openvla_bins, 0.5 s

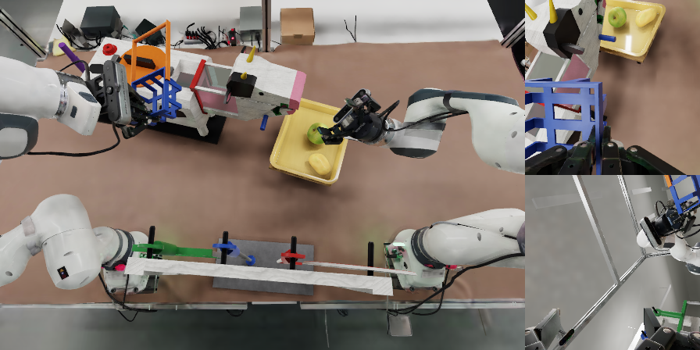R 161 -134 608, -78 -4 -63, -53 57 63, 84. L -281 -146 672, 46 0 89, 15 99 -8, 4. Camera 1040, -2 -35 -94

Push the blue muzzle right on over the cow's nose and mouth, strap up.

128 128 128 128 128 128 255 157 127 117 144 141 154 1
